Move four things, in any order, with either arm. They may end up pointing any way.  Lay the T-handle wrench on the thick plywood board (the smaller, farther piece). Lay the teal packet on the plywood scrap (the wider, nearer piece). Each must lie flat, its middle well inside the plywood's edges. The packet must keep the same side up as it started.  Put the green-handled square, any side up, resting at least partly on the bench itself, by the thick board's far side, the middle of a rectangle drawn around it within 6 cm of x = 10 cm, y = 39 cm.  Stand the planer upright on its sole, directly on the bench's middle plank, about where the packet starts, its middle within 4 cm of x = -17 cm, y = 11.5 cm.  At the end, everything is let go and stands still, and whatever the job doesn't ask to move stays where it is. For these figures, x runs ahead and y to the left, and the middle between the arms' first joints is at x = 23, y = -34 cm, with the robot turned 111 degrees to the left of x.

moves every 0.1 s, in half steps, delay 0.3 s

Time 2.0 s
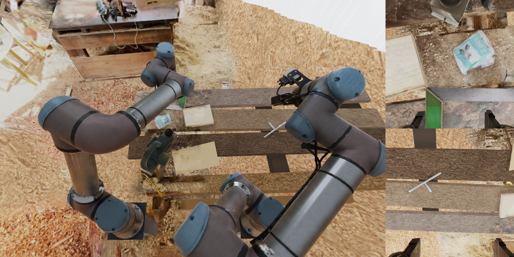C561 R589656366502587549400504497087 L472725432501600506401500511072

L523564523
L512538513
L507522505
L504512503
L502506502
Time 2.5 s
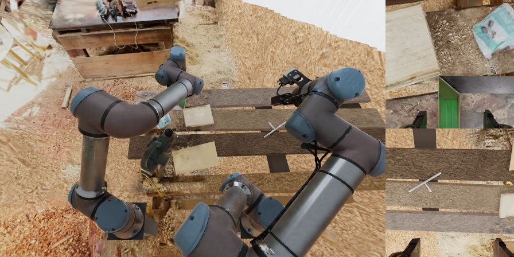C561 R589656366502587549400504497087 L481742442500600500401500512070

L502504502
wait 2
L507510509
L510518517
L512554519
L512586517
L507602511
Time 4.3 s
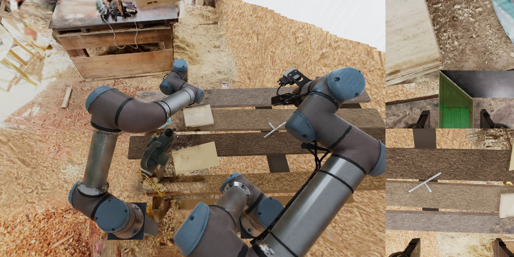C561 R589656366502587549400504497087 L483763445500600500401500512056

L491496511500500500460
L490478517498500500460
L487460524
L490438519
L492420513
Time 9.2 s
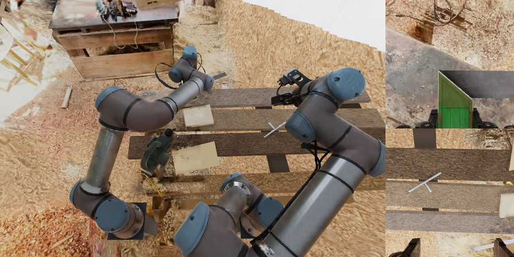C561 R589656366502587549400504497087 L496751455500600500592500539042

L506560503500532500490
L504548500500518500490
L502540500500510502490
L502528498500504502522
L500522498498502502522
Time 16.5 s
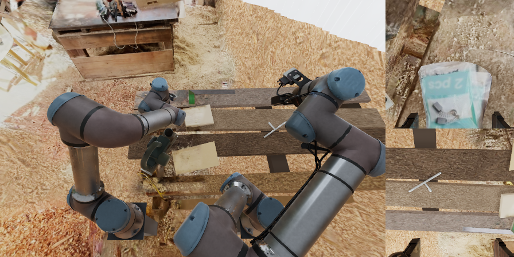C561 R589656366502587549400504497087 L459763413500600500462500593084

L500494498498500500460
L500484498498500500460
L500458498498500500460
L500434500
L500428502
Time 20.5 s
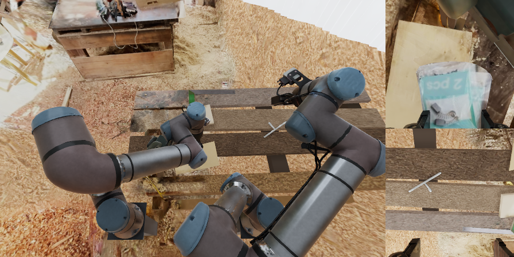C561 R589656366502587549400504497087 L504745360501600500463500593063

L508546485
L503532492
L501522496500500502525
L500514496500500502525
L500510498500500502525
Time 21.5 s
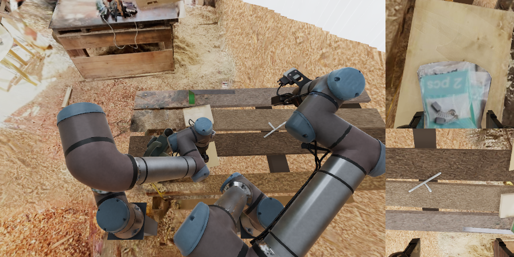C561 R589656366502587549400504497087 L510757352500600500463500593082

L498504498
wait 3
L500490500
L500476500
L482442502500494502500
L466410504500488500500
L427384509500476500494
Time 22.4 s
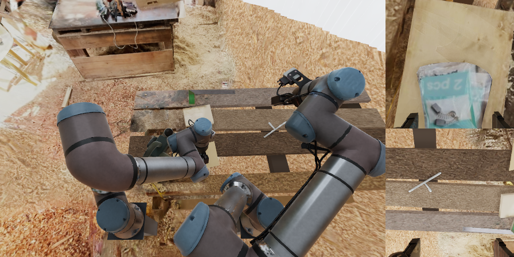C561 R589656366502587549400504497087 L509757352500600500463500593088

L393368513500464500494
L361368515500454500490
L339372516500446500490
L321382516500440500488
L312388515500438500492
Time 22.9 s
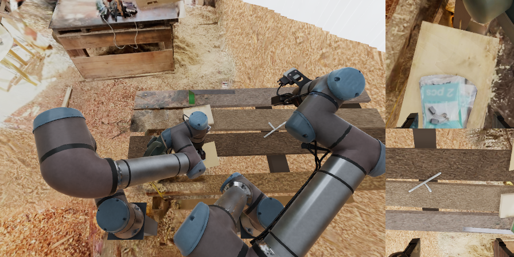C561 R589656366502587549400504497087 L502744353500600500455500589087

L308396516500438500489
L308402516500438500491
L326420514500444500490
L346436511500450500493
L388466508502462500494
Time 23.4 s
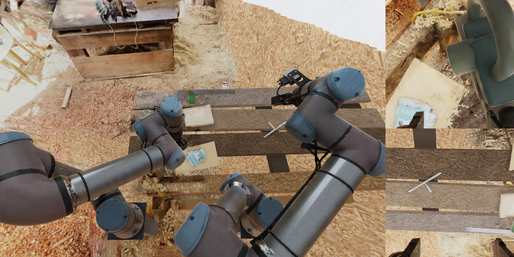C561 R589656366502587549400504497087 L476727356500600500430500572075

L424490505502474500500
L456500503502484500500
L474506501500492500500
L488502501
L494500501
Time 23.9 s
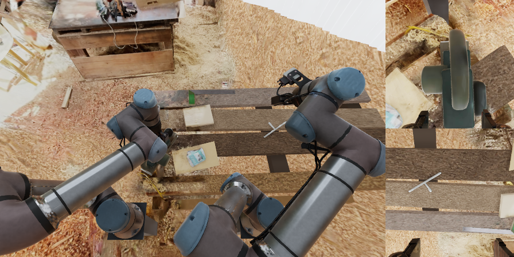C561 R589656366502587549400504497087 L455719357500600500415500553066

hold
hold
hold
hold
L498512502
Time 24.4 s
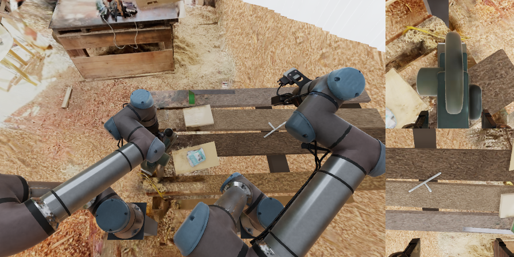C561 R589656366502587549400504497087 L453720357500600500414500551066

L499524504500498500500
L500556504
L500586504
L500596502
L500598500
L500580500
L500564500
L500546500500498500460
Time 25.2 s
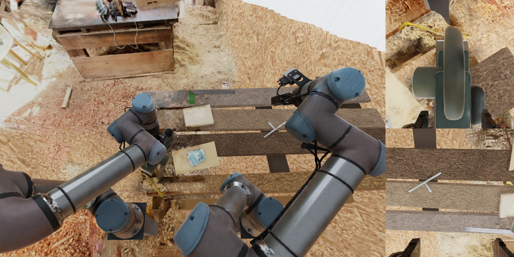C561 R589656366502587549400504497087 L453730358500600500414500551066

L500532500500498500460
L500520500500498500460
L500512500
L500506500500500500460
L500502500500500500460
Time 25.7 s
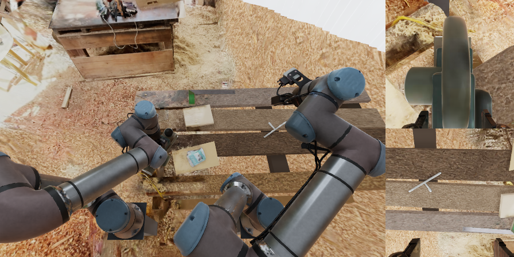C561 R589656366502587549400504497087 L453737358500600500413500550063

L500500500500500500471
L500500500500500500472
L500496500500500500472
L500494500500500500472
L500482500
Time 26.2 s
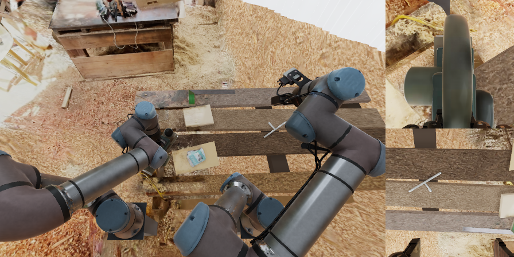C561 R589656366502587549400504497087 L453738358500600500413500550029

L500472500
L500462500
L502454504
L502458504
L502464504
L505472505
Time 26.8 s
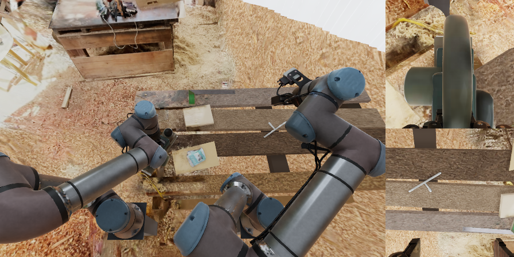C561 R589656366502587549400504497087 L452736357500600499413500550029

L505480505
L505486505
L504490503
L504492503
L502492504
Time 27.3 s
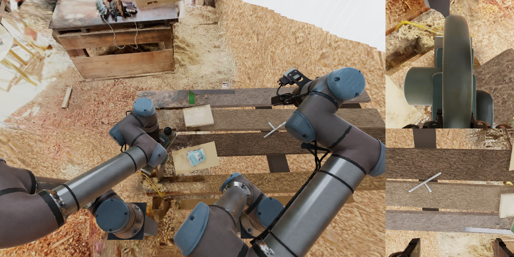C561 R589656366502587549400504497087 L452732357500600499413500550029

L502494504
L502494504
L502494504
L501490506502502500490
L501484510502504500490
L498484531502516500490
L494486551502526500490
L488488584500544500490
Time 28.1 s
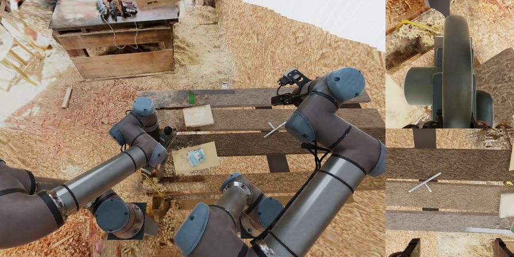C561 R589656366502587549400504497087 L453731358500600499413500550029

L483492609500556500490
L480494631500568500490
L478496648500576500490
L475498656502582500490
L474500660502584500490
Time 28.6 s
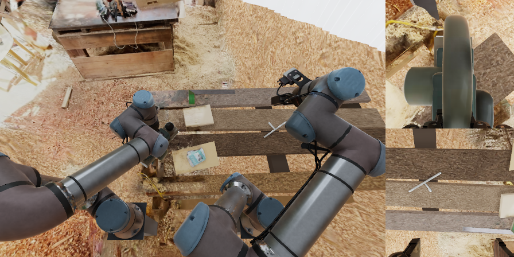C561 R589656366502587549400504497087 L451729366500600499423500563029

L474504662502586500490
L474508664500586500490
L475516658500582500490
L477522652500578500490
L479534626500566500490
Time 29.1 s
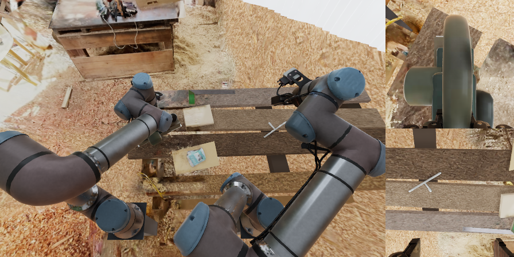C561 R589656366502587549400504497087 L448729389500600500455500589029

L483542603500554500490
L487542572500538500490
L492542547502524500490
L495532527502512500490
L498526514502506500490
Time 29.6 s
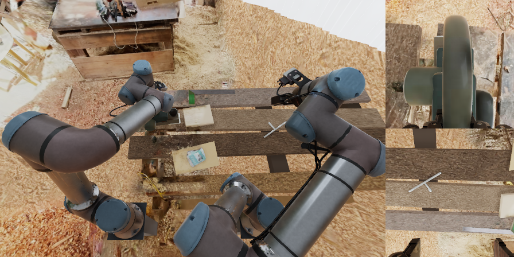C561 R589656366502587549400504497087 L445733411500600499494501600029

L499516508
L500512504
L500508502500500500536
L500506500500500500536
L500504500500500500536
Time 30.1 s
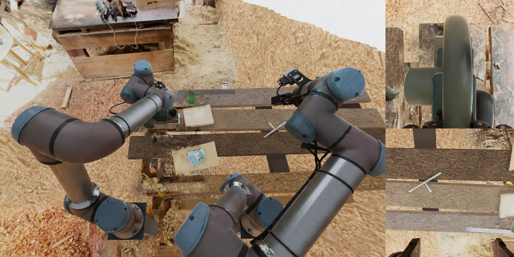C561 R589656366502587549400504497087 L444737414500600500499500600029

L500504500500500500536
L500502500500500500535
L500504498498500500520
L500504498498500500505
L500504498
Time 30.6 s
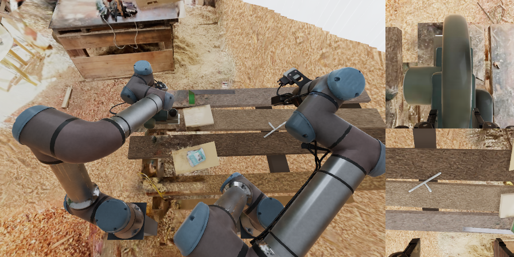C561 R589656366502587549400504497087 L444738414500600500499500600059

L498504498
L498504498
L498504498
L500504498
hold
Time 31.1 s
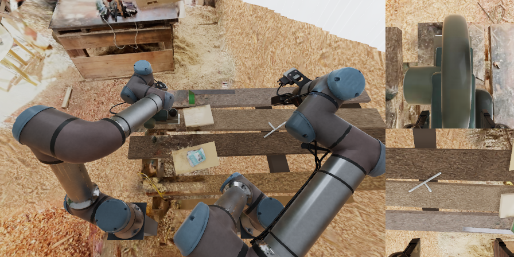C561 R589656366502587549400504497087 L444738414500600500499500600064

hold
R507510505498504500500 L500488498
R511522509496508500500 L500474498
R529554523490520501494 L497436492
R542584533484530502494 L493396489
R563620549478542503488 L480358470502500500512
R576646559474552505488 L466330454502500500512
R585666568471558508486 L456332441502500500520
R590676571469564510488 L449342432502500500520
R592684573469566512487 L454376439500500500519
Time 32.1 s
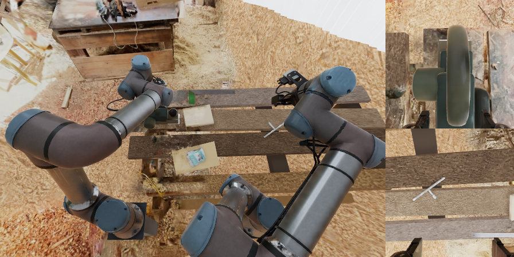C561 R593665370506590543400503508082 L443728413500600499499501600064

R592686573469566514489 L461406448500500500512
R592688573470566516487 L473440465500500500508
R592690573472564518489 L485464478
R590692571472564520487 L493480489
R590690571474564519489 L495488495
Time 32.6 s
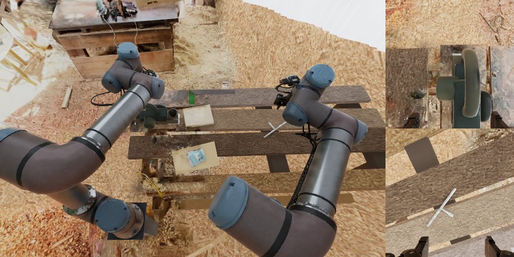C561 R607691381512596525408501540068 L437707404500600499499501600085

R587692570476562521487 L498492496
R585694566478560521489 L498494498
R572682558484552518490 L500496498
R561670549488544516492
R542636533491530511495
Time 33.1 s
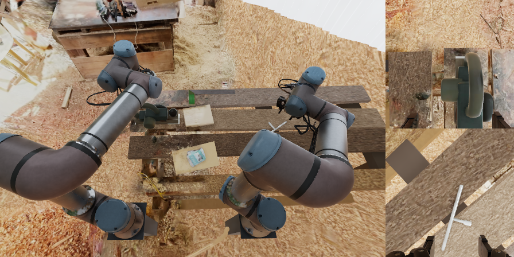C561 R622722393507600506428500570053 L435704402500600499499501600087

R527604521495520509500
R516568512497510504500
R509540507498506502500
R504522503
R502510502
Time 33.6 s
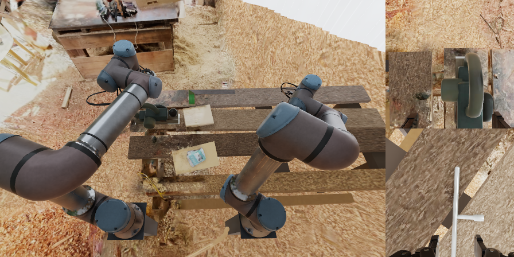C561 R628742398501600500442500581045 L435703402500600499499501600087

R502504502
hold
hold
hold
R502512502
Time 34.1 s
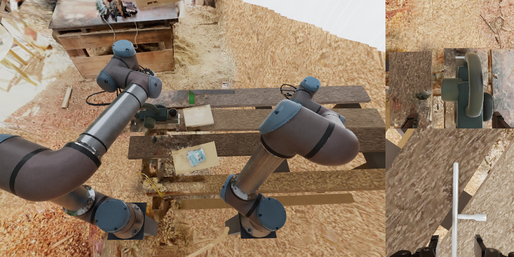C561 R629746399500600500443500582045 L435703402500600500499500600087

R500524502
R500554502
R500580500
R500590498
R498590498
R498574498
R498560498
R498544498500500500460
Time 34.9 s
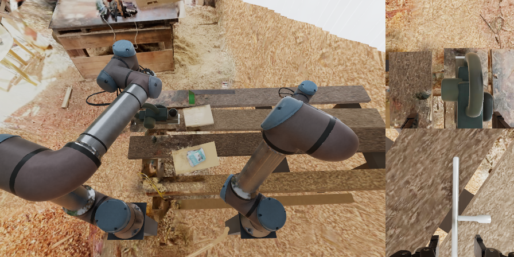C561 R630754399500600500443500582045 L435703402500600500499500600087

R498532498500500500460
R498520498500500500460
R498512498
R498506498500500500464
R498502498500500500479
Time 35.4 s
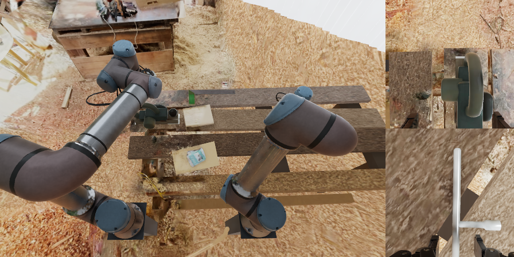C561 R630763399500600500443500582040 L435703402500600500499500600087

R498490498500500500490
R498478498500500502490
R498450498500500502490
R500424498
R502420502
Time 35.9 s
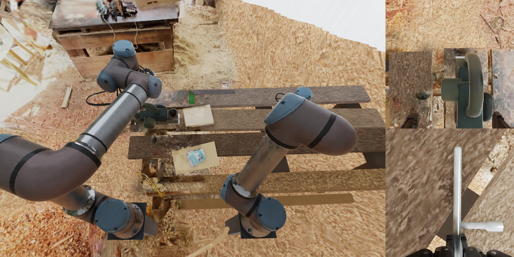C561 R629763399500600500443500582009 L435703402500600500499500600087

R502424502
R502444502
R502462502
R502476502
R502486502
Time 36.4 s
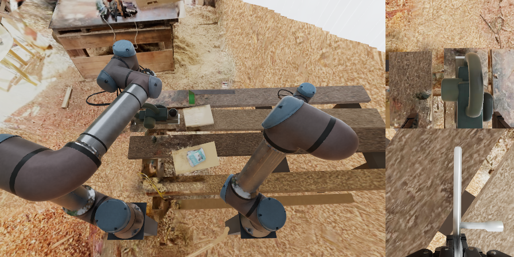C561 R629755399500600500443500582009 L435703402500600500499500600087

R502492502
hold
hold
hold
hold
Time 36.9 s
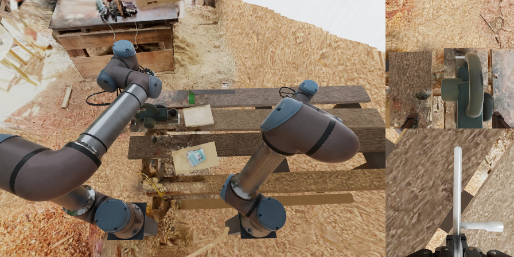C561 R629751399500600500443500582009 L435703402500600500499500600087

hold
R494490501
R488478501
R446470505
R405464512
R355466518
R315470521
R287476525
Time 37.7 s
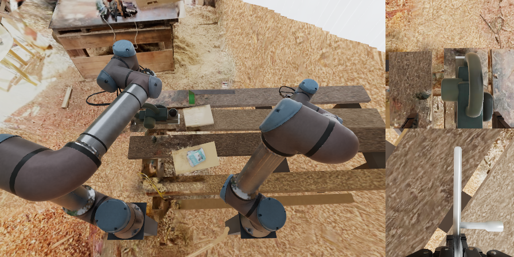C561 R627749399500600500443500582009 L435703402500600500499500600087

R274482526
R265486525
R261488526
R261492526
R259492526
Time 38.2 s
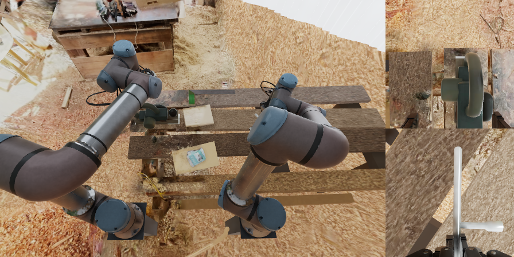C561 R601744403500600501443499582009 L435703402500600500499500600087

R260496528
R259500526
R259506526
R259510526
R269520525
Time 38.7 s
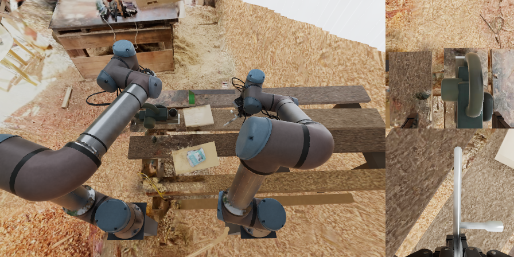C561 R562743408500600501443499582009 L435703402500600500499500600087

R279530524
R319540519
R357548514
R404548510
R440546505
